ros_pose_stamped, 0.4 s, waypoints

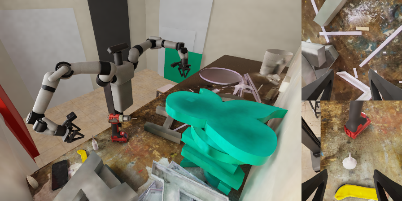R 129 -495 178, 23 72 -66, 96 -29 2, 65. L 392 306 297, 17 -19 -97, -75 61 -25, 49. Camera 793 -752 804, -47 68 -56, 83 56 0
right_pose: {position: {x: 0.1291, y: -0.4946, z: 0.1778}, orientation: {x: -0.729, y: -0.546, z: -0.337, w: 0.240}}
right_gripper: {position: 0.0648}
left_pose: {position: {x: 0.3922, y: 0.3061, z: 0.2973}, orientation: {x: -0.426, y: 0.896, z: -0.125, w: 0.034}}
left_gripper: {position: 0.0494}

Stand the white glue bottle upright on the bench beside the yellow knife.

right_pose: {position: {x: 0.1267, y: -0.4949, z: 0.1760}, orientation: {x: -0.730, y: -0.545, z: -0.332, w: 0.245}}
right_gripper: {position: 0.0655}
left_pose: {position: {x: 0.3923, y: 0.3061, z: 0.2975}, orientation: {x: -0.426, y: 0.896, z: -0.124, w: 0.033}}
left_gripper: {position: 0.0504}
